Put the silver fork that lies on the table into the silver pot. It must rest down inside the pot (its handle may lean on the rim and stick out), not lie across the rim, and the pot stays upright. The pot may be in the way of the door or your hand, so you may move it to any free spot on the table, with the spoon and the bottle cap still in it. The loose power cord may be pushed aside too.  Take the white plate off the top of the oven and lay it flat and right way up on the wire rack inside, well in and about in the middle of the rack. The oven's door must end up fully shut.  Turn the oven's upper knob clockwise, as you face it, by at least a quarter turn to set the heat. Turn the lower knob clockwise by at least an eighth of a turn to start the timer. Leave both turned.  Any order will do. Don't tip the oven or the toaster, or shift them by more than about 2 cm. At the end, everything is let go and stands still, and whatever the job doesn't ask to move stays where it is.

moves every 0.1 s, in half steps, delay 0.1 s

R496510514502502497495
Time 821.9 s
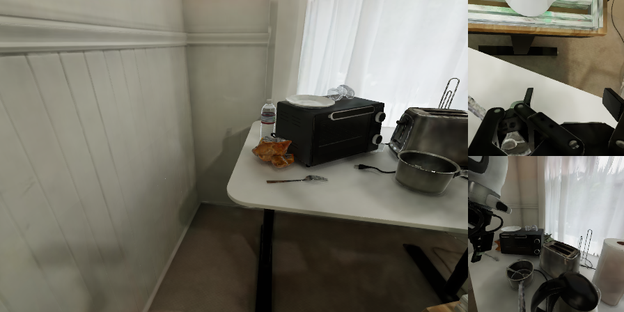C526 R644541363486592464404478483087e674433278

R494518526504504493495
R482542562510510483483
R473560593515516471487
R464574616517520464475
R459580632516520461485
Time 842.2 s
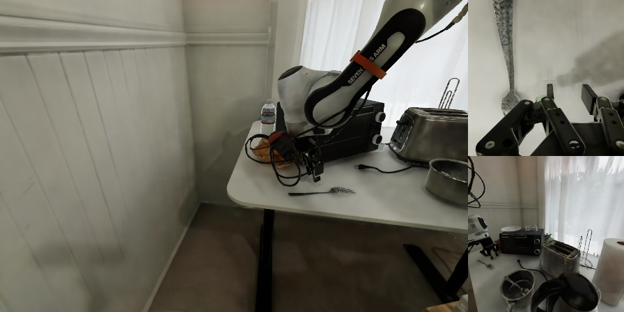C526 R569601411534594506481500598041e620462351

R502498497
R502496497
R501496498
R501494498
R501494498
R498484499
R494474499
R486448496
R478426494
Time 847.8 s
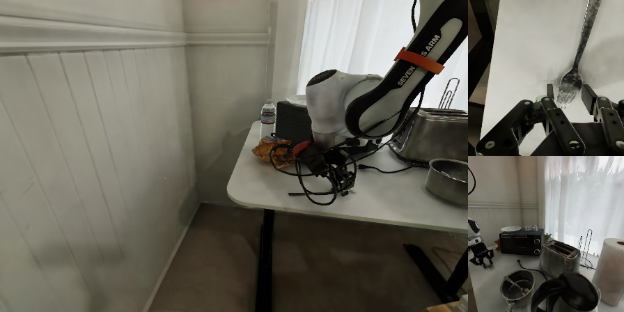C526 R584602393534594506481501598041e625451342

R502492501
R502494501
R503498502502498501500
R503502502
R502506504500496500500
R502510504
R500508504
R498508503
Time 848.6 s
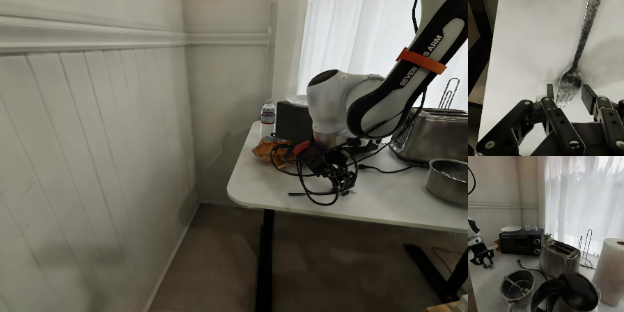C526 R584602394534594507480500598041e625451342

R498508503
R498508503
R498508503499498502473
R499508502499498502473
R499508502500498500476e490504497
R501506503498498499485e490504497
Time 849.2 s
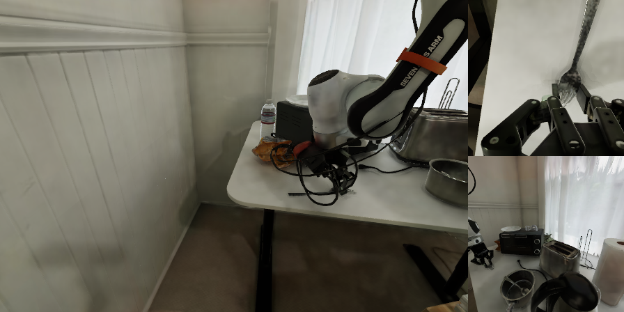C526 R584602394534594507480500598028e625451342

R500506500498498499487
R499508497497498501487
R499508497497498501487
R499508497
R499508497
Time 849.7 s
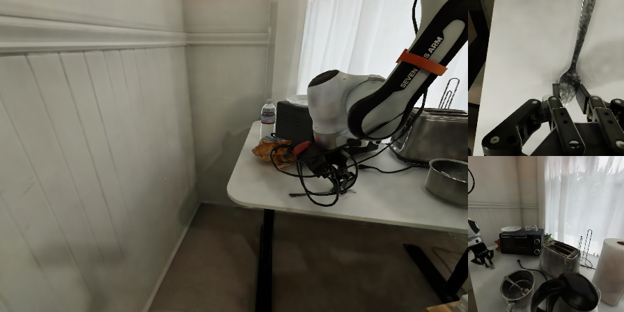C526 R584602394534594508479499598027e624451341

R499508497
R499508497
R499508497
R499508497
R498508496
R499506497
R498498496
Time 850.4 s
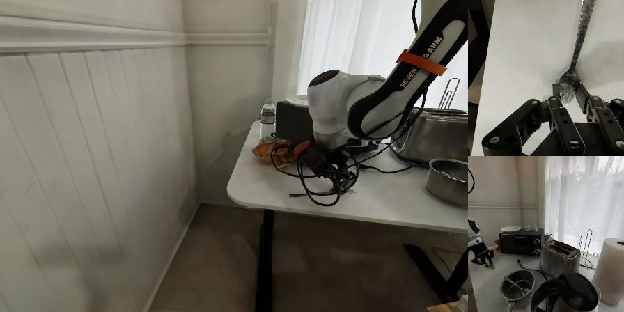C526 R584602394534594508478499598027e624451341

R498490496
R498468496
R499446497
R499432497
R502420497
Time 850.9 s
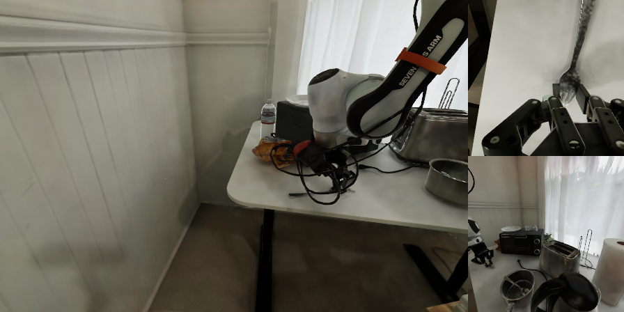C526 R584601395533594508478500597027e625450341

R507426492
R509436489
R511452486
R511462486
R511470486
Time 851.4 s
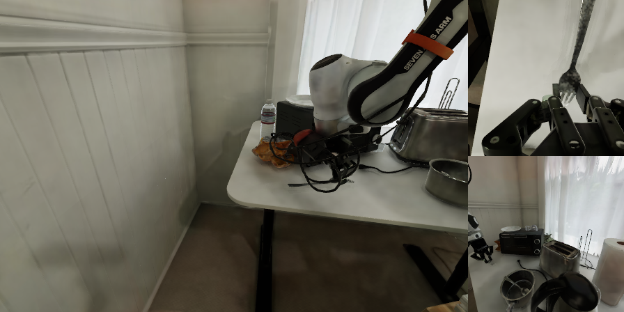C526 R583594396532594508477499597027e627447338

R510470487
R507470488
R507470488
R507470488
R507470488
R507470488
R507470488
R505472491
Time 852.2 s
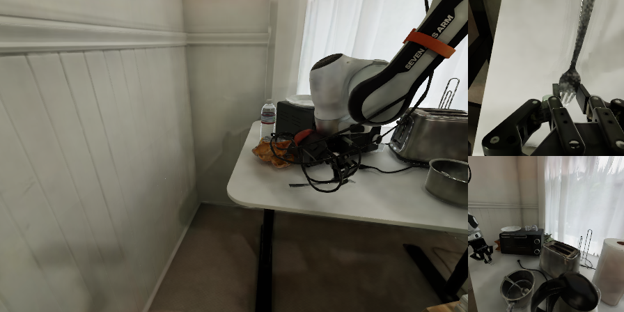C526 R583594395533594508478500597027e628446338

R504480493
R505490496
R505498499
R505502499
hold
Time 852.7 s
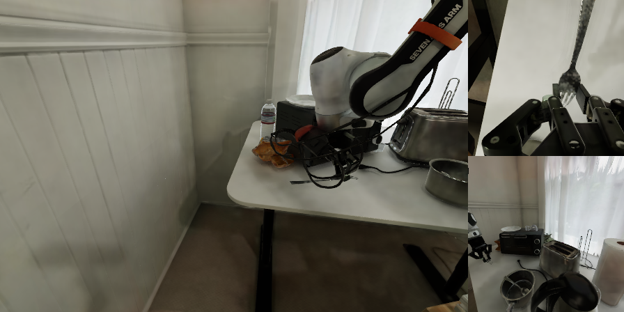C526 R584590394533594508478500598027e630444336

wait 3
R520496502495494501490
R537490501491486504490
R583474501481466509490
R619460499473450514490
R645446498469440521490
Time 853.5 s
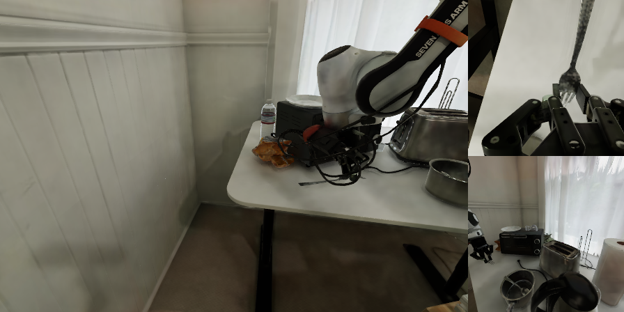C526 R591589394533594504468507595027e634442335

R659436494470434524490
R658432491473432526490
R653432488477432528490
R648436490480432530490
R644440492482432531490
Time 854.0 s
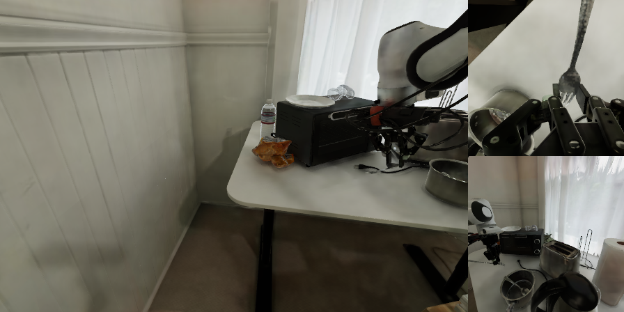C526 R621579394522597492432521570027e654433326

R643444494483430532490
R643448494483430532490
R640454495483428532490
R636460497485426533490
R627476501487426534490
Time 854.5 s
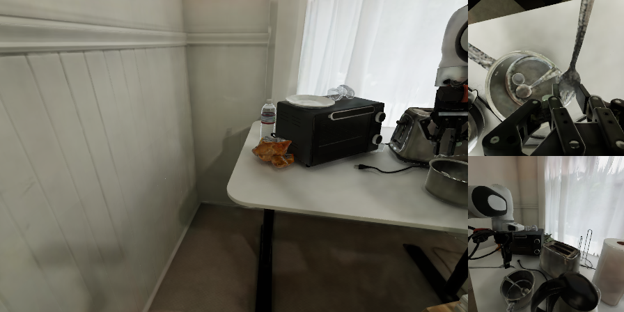C526 R649570392507599485405511530027e668429313

R620490501488424537490
R585522506491444527490
R557550513495464516490
R530574520500482504490
R518592525501490498490
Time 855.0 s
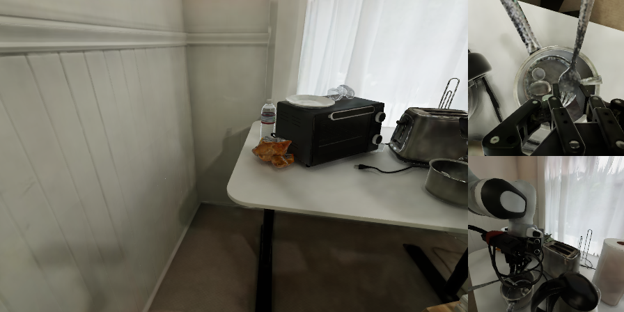C526 R666571389493597478401491493027e673429312

R514594527501496494490
R515590525501498494490
R519572527504498493490
R519556530504500493490
R519538530504500493490
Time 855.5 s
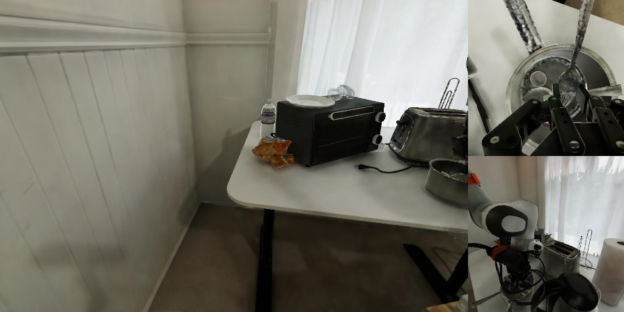C526 R666585388492597477401490491027e667431324

R517526531506500494490
R515518534506500494490
R515512534506500494490
R515510534506500494490
R515510534506500494490
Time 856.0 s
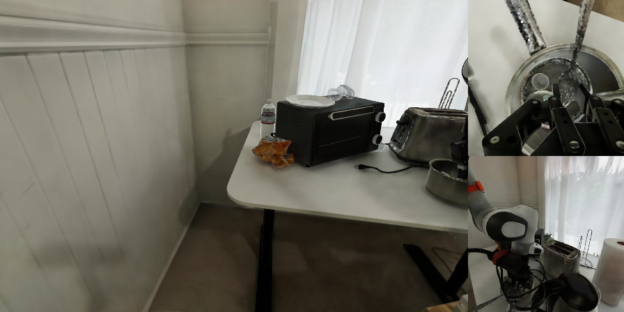C526 R666588388493597476401490491027e666433328

R515510534506500494490
R515510534506500494490
R515510534506500494490
R515510534506500494490
R511508528
R510508518
R507504509
R505502503
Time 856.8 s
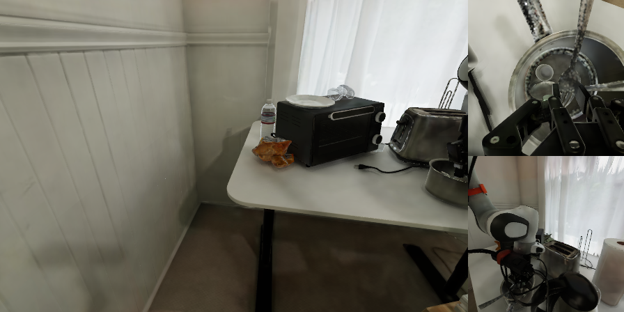C526 R667589392495598478401493490027e665433330

R503500502
R503498502
R503498502
R503498502
R503498502
R503498502
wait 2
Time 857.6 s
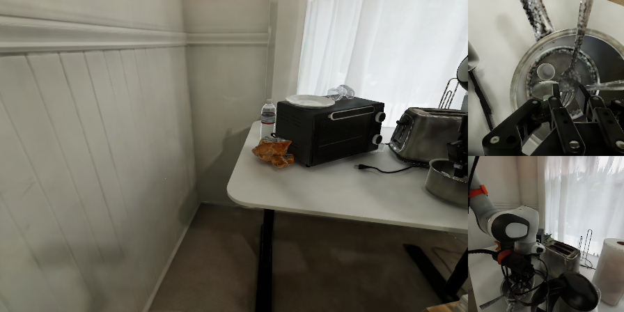C526 R668589392495598479401493490027e664433331

hold
hold
hold
R498500499500500500514
R498500499500500500510
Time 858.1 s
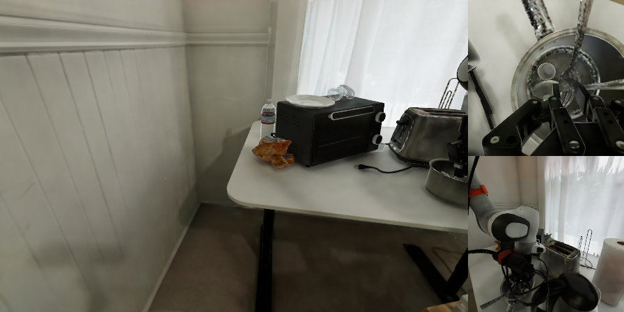C526 R668589392495598479401493490027e664433331

R500500500500500500510
R500500500
hold
hold
hold
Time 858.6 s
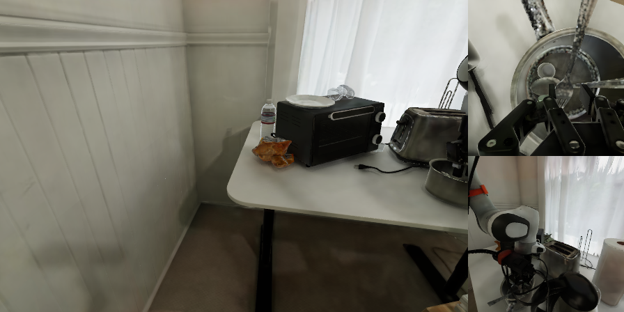C526 R668589392495598479401493490037e664433331

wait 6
R502488501
R501478503
R504448509
R505418512
R501392514497498501500
R498374515
R467372532504460498500
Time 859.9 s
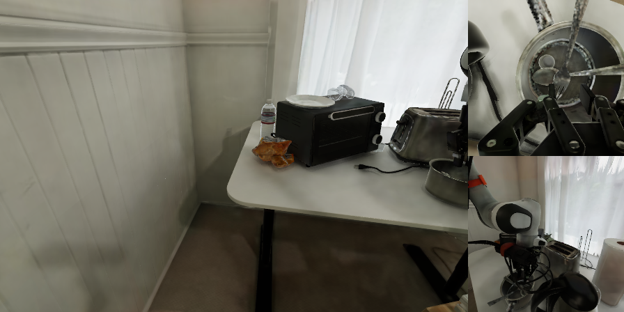C526 R668580396495598479401493490037e667432326

R438378547510424494500
R401392558511402490495
R381404564509394489495
R376416568505396484494
R380424573500398481500
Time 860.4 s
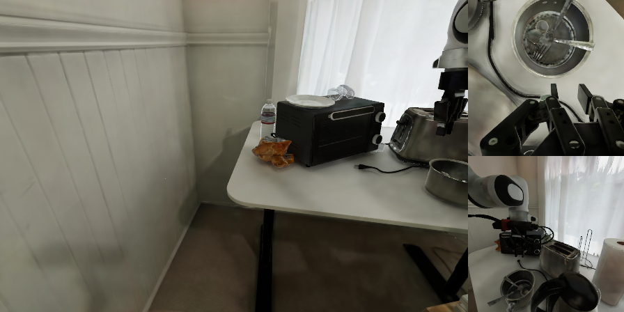C526 R652560408505599488417498445032e668430317

R383434580497400477495
R385444588494402475500
R384454594491400472495
R382462597489398468500
R383470600485394463500
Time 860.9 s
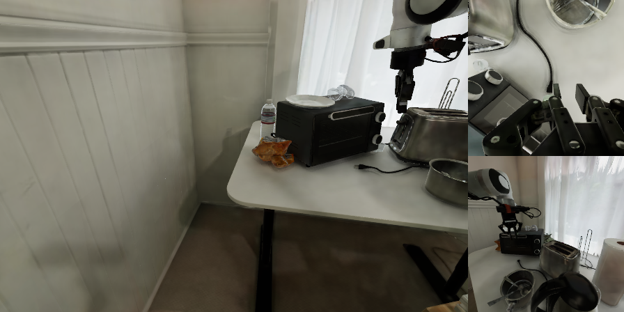C526 R626548421519598498467505406025e658432324

R383476603481390461500
R406488593480400460500
R427496584480412463500
R458500563483436469500
R479500548486454476500
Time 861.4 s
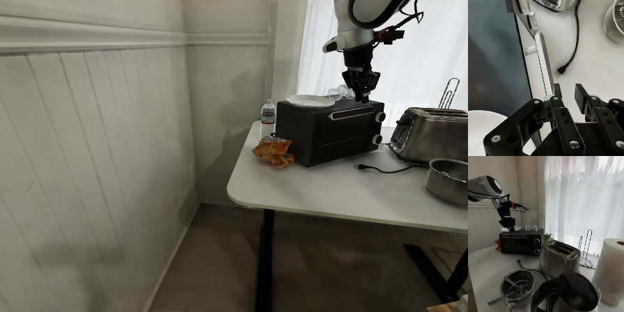C526 R605545436535593508530496405024e642439336

R498494531492472482500
R505490519494484487500
R508488510497492489500
R509488505498496492500
R510490503498498492500
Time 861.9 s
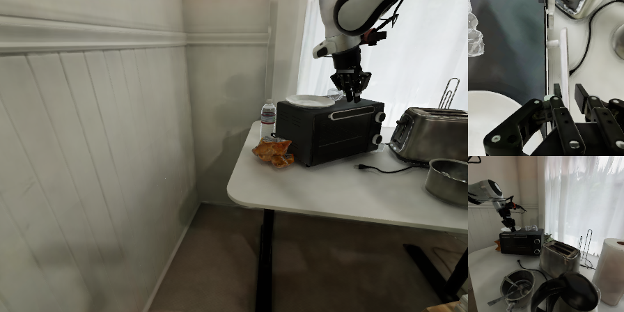C526 R602545440540591510543491410024e637443340

R511492502498498492500
R511492502498498492500
R510492503498498492500
R510492503498498492500
R508492502500496493500
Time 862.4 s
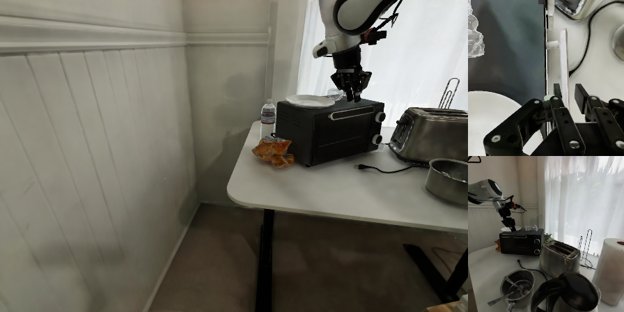C526 R602545440540591509543490410024e637443340

R508494502500496493500
R508494502500498493500
R508494502500498493500
R508494502500498493500
R508494502500498493500
R508494502500498493500
R506494501
R506496501
R503498502
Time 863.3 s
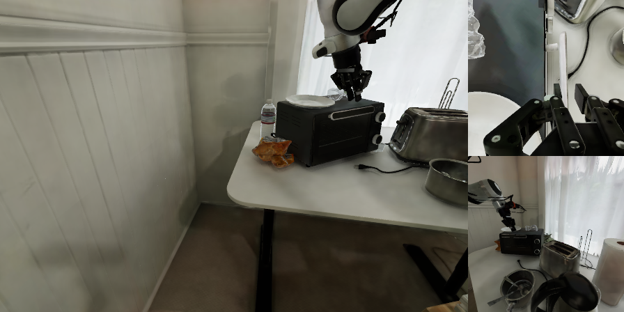C526 R603544440542590510544489411024e637443340

R503500502
hold
hold
hold
R506510501
R511520502
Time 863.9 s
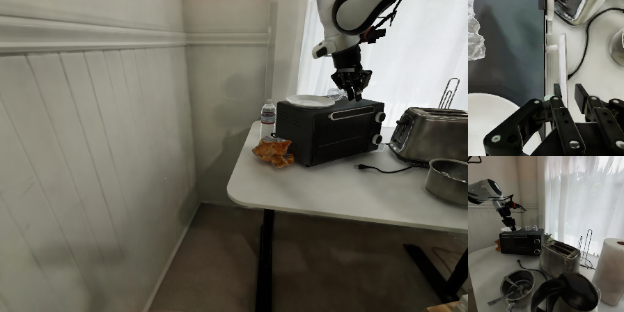C526 R603544440543590510544489411024e637443340

R520540502
R524556503
R526562504
R524564503
R519550500
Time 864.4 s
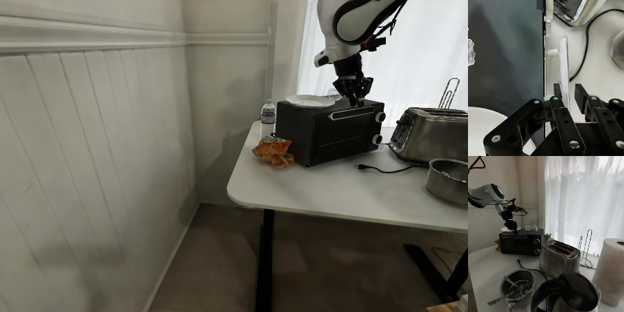C526 R607551441545589508543486411024e637445342

R513536498504498505500
R505522496504498505500
R500512496504498505500
R500508496504498505484
R500506496504498505484
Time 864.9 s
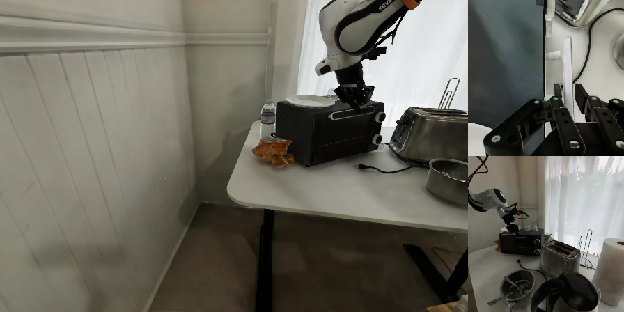C526 R609556442545589508544486411021e636446344

R499506495504500505487
R498508499505498508494
R498508499505498508494
R498508499505498508494
R498508499505498508490
R498508499505498508490
R498508499505498508490
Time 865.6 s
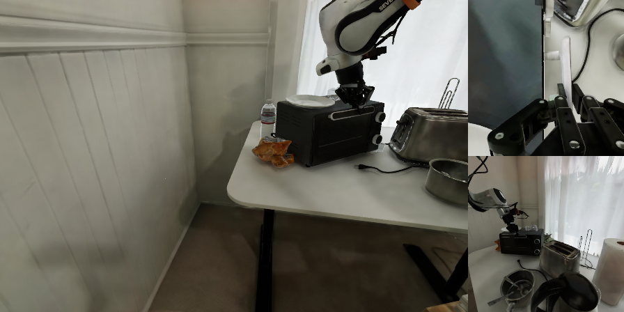C526 R609556441545589508544485411015e637445344

R497508501504500505490
R497506501
R496506502
R498508499507500504490
R500508493510500506490
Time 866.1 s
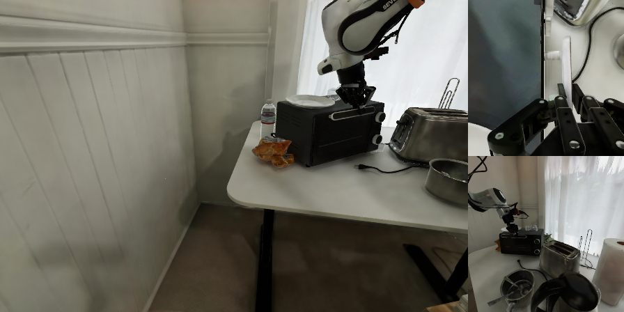C526 R610556441544590508544487411015e638444342

R508510479519500511490
R512512468527500514490
R519518456535500519490
R524522444541500522490
R528528437543500525490
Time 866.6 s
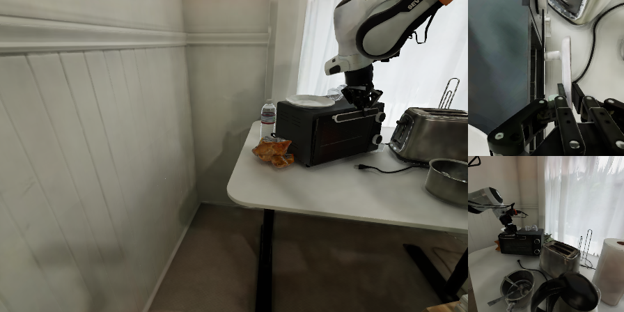C526 R612556437539590520545500411015e643439336

R530532434545500526490
R530538434544500528490
R528540437542500527490
R526544441540500526490
R525546445539500525490
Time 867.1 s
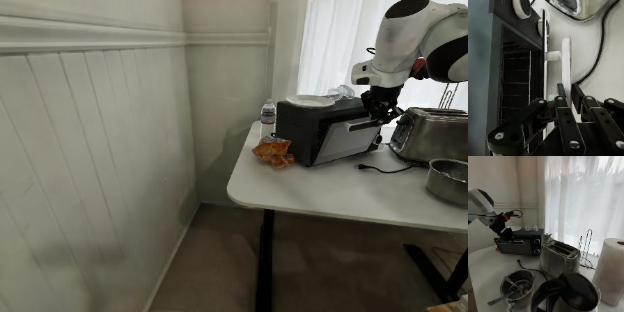C526 R617561426526584547544533416015e655432324

R522550450537502524490
R519550456536502526490
R516546465533504522490
R511540474530504520490
R508536482526504515514
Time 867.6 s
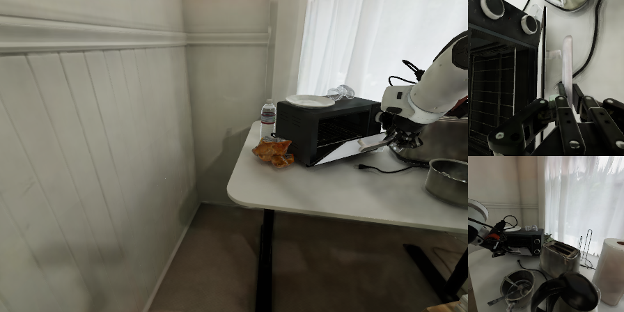C526 R623573414514575565538556427013e657431323

R507534483526504511500
R506536485525504508500
R508538495526504506496
R504540509526504506492
R501544517525502505495
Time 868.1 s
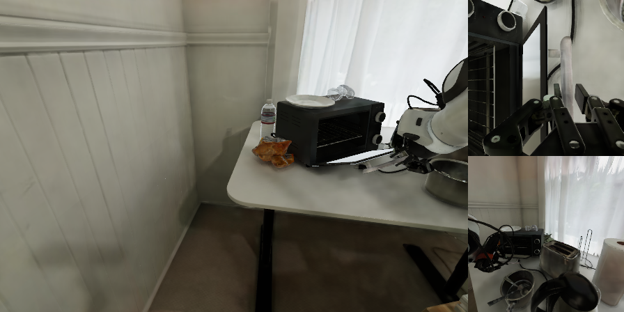C526 R626584405509570570533564431021e652433327

R496546523523502504500
R494546526521502503500
R490530529520500502500
R487520534518500501500
R484510539518500501500
